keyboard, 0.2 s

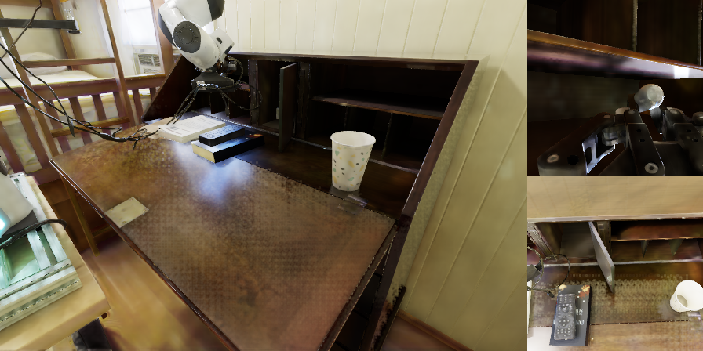R -152 112 1036, 11 34 93, -99 3 10, 19. Camera 285, 0 47 88, 100 1 0

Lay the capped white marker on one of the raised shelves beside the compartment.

> d2 f1 w13 x18
